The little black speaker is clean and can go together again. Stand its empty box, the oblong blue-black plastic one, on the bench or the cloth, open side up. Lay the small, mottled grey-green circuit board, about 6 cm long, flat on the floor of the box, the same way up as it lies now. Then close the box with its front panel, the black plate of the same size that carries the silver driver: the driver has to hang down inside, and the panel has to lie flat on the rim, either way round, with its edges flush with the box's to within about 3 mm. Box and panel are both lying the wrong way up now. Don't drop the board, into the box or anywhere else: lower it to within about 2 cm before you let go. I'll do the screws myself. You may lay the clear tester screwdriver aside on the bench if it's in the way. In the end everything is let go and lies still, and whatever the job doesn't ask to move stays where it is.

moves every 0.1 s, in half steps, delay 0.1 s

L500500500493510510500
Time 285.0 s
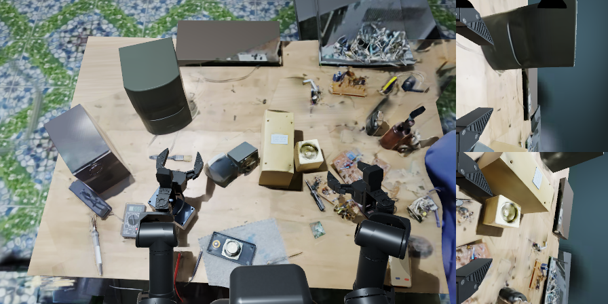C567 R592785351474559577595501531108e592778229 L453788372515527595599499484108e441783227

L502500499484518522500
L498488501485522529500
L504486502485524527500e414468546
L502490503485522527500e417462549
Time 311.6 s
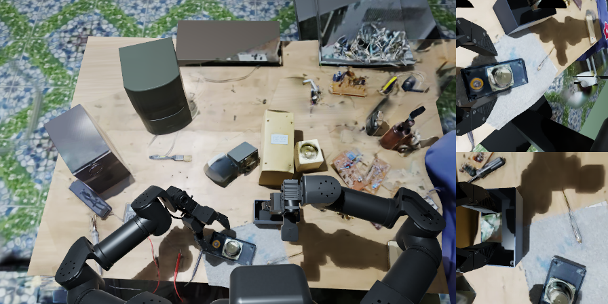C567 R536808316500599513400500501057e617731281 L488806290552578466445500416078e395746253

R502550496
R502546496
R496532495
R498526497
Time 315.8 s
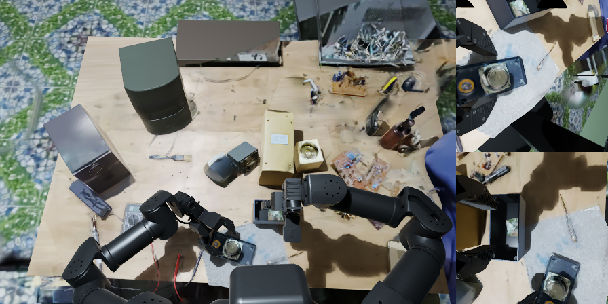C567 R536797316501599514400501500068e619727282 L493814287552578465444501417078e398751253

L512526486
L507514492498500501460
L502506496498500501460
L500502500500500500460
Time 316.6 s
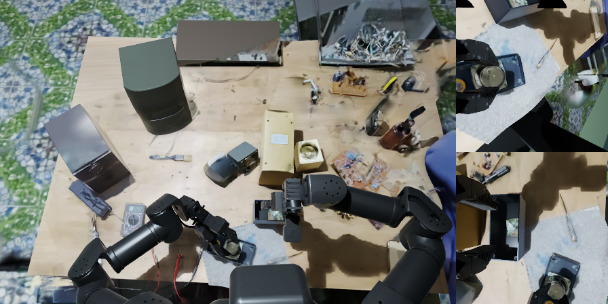C567 R536797316501599514400501500068e619727282 L496817284552578465444500417041e400753253

L498484501
L500468500
L501444502
L500432503
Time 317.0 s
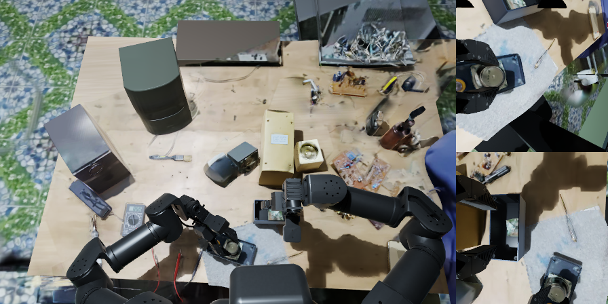C567 R536797316501599514400501500068e619727282 L496814284552578464444499417041e399752254

L498454504
L498484504
hold
hold
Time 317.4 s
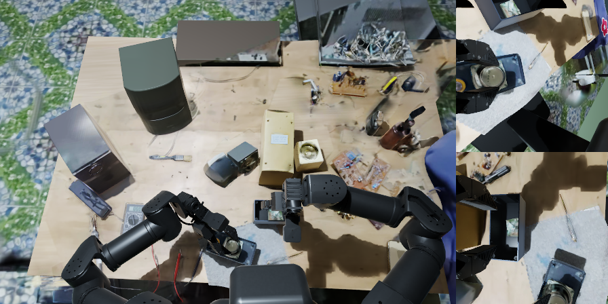C567 R536797316501599514400501500068e619727282 L496807285552578465444500417041e398749254

hold
R499498498486510505500 L504496505514502495490
R499496498475518509500 L509492508528508491490
R501496504473524511500 L510490507534512489490
R500496503475526509500 L512490506534512489490
R498496501473526508540e499484506 L510490507534510489490
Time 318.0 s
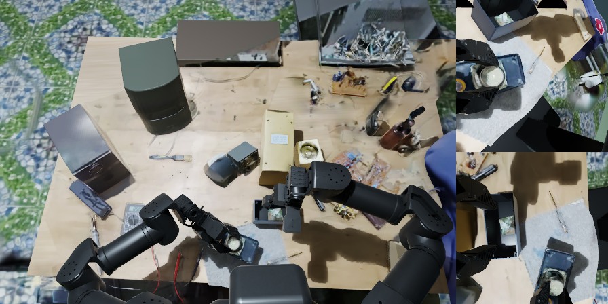C567 R536796315495600498401495513068e619727282 L497805287555580477440519422041e395747252

R498496501473526508540e500482507 L513488507534510489490
R502494503475526507532 L516486511534510489490
R503494500473526508514 L519484511534510489490
R504492502473526508500 L520482513534510489490
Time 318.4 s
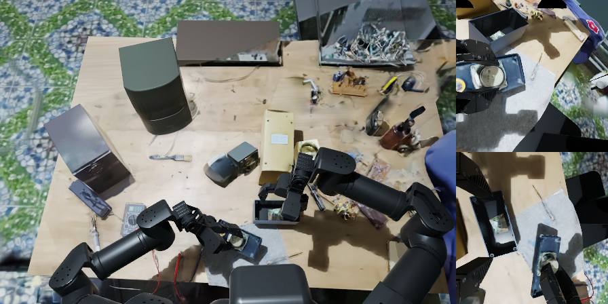C567 R535794314487597480405494532107e619725283 L500803289560579494437543435041e392745248

R504490502475526507500 L520480513534512489490
R501488502474528505500 L522478516534512489490
R503488500474528505500e503488500 L526478518534510489490
R503486500474526505500e506486501 L529476518535508490490
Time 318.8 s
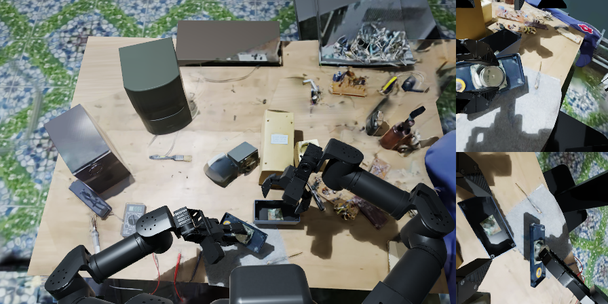C567 R535791314477591465413497550108e619725282 L505799293566574509437562453041e391744247

R505484504475526504500 L529474518535510490490
R504482502477528503500 L532472518534510489490
R503480500476528501500 L533472523534510489490
R501478502474526502500 L536470520534510489490
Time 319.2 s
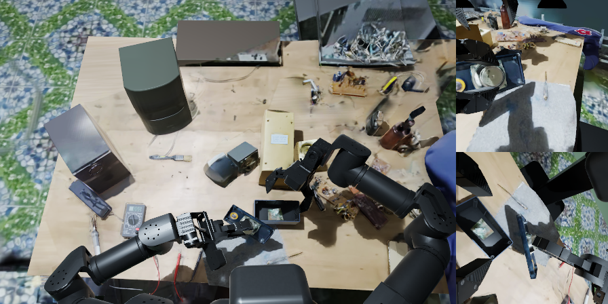C567 R536787314466583455424505565108e621724282 L510794298572565522439575475041e391744246

R501478502474526502500 L536470520537508489490
R502478503476528501500 L536470518537508489490
R501478502476528501500e509484495 L537472515534510489490
R500476503476528498500e509482498 L534472514533510490490
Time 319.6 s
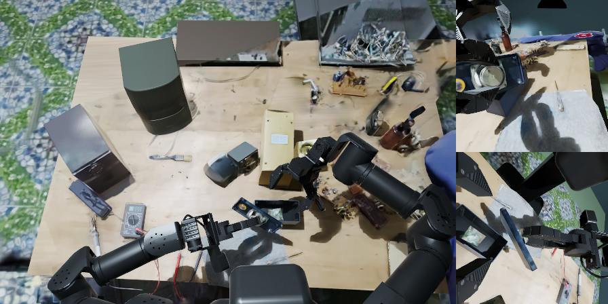C567 R535782313455573448438517576108e622723281 L517788303578552534444583501041e392746246

R504478505475528497500 L531474514533508490490
R501478504476526498500 L530478512535508490490e510522490
R501478504476526498500 L529478508535508490490e510524487
R499480506476528495500 L525480506534506489490
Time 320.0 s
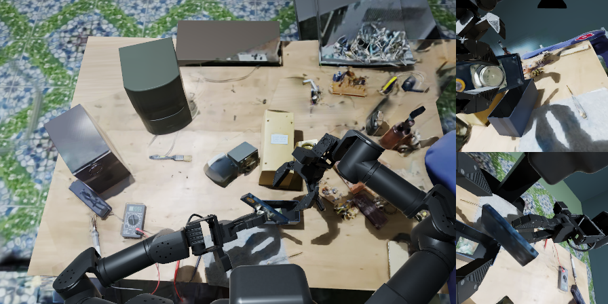C567 R535776314445562444455534583108e623720280 L523783306584536541451582529041e394749245

R499482506475528494500 L522482509534506489490
R498482504475526494500 L519486505533506490490
R499484506477526493500 L516488505535506490490
R501488504477528493500 L514490502535506490490
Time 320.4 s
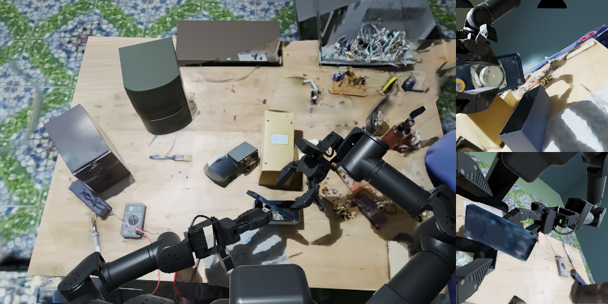C567 R535773314437555445471549582108e624719279 L527779308587520545457575550041e395752243

R501490504477528493500 L512494499534504492490
R501494502482520493500 L512496499534504492490
R500494503486512495500 L510496497533506490490
R500498503493506498500 L507498500533504490490
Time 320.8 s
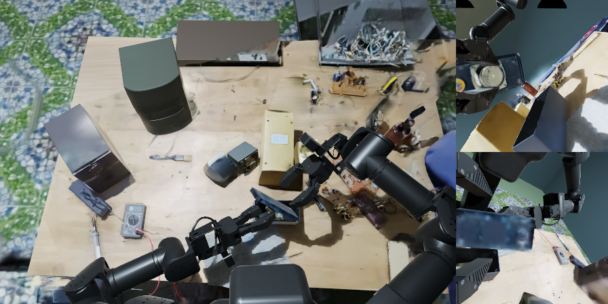C567 R535771315431550448487562577108e625718279 L529777308590503544464562570041e397756241

L506498501535502490490
L505500496521502494490
L502504499
hold
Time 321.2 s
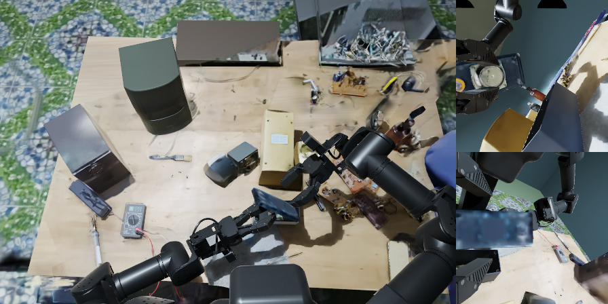C567 R535771315430550449489563577108e625718279 L530777308590491542467549581041e400760239

hold
L502496499
L502496499
L502496499
hold
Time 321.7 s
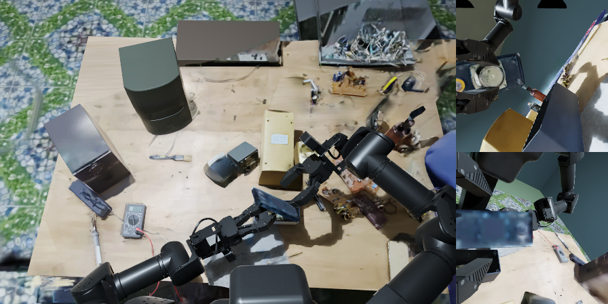C567 R535771315430550449489563577108e625718279 L530777308590491542468549581041e400760239

hold
R483514491500500497500
R467526483502498496500
R466524476
R476518478
R490510487499500498460
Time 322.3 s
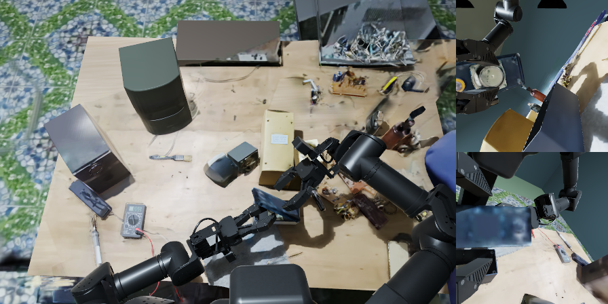C567 R529775313431552449490563577108e623720280 L530777308590490542468549581041e400760239

R497502492499500498460
R499498498500500500460
R500498500501498502460
R500500500501498502460
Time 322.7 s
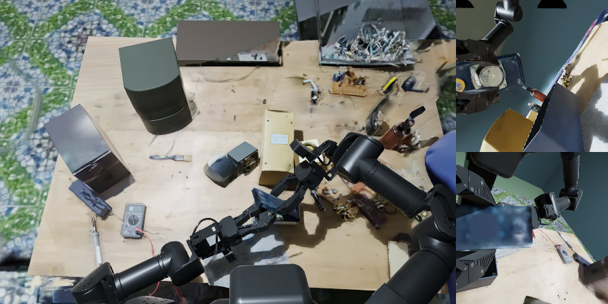C567 R529776311432552448490563577083e623720280 L530777308590490542468549581041e400760239

R500500500500500500460
R500500500500500500460
L500500500498500501538
L500500500500500500538
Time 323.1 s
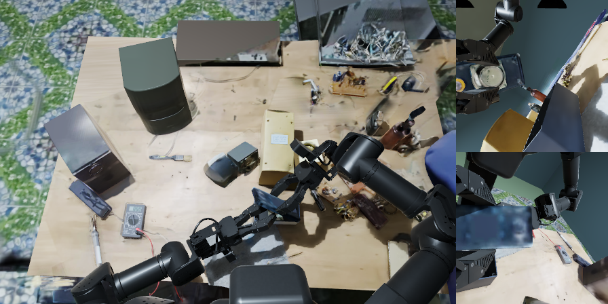C567 R529775311432552448490563577083e623720280 L530777308590490542468549581042e400760239

L500502500500500500534
L497506502498500501517
L498508501498500501505
L497508502
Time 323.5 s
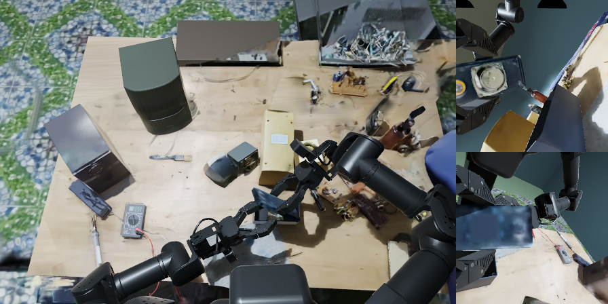C567 R529775311432552448490563577083e623720280 L530776308590490541469550581077e400760239

L497506502
L497506502
L497506502
R509488511 L478508494
R520474523 L459510486
R526480528513500490490 L463514485
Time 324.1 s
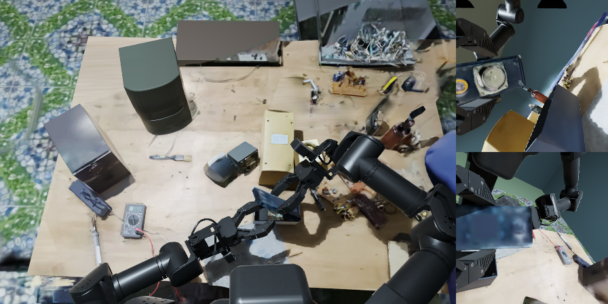C567 R530774312432551448489563577083e623719280 L527776307590490541469549581077e399758238

R527490522521498481490 L477514490
R527502509526496478490 L488508494
R528514504527498476490 L490508497
R536526495527498476490 L496504498
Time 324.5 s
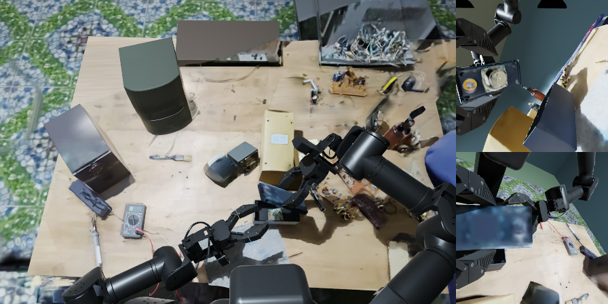C567 R535774316440567456495552585083e625715279 L523778305590490541468550581077e396756236

R544530494527496476490 L497504500
R552538495526496478490 L497504500
R558544496525498481490e529504462 L497506500
R540530497516500488490e521508471 L497506500
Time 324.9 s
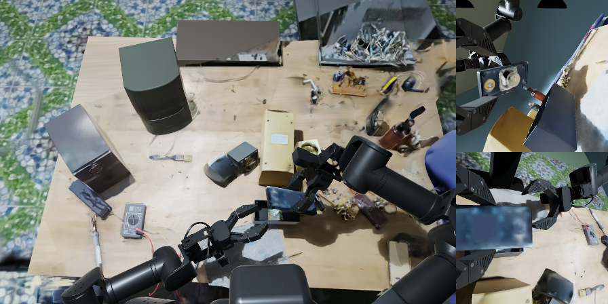C567 R544781316453583469500535594083e629713275 L523778305590490541469550581077e395755235

R538530494513500487490 L498504501
R543534497519498485490 L498504501
R545534493516498485490 L498504501
R535528493515498486490 L498504501
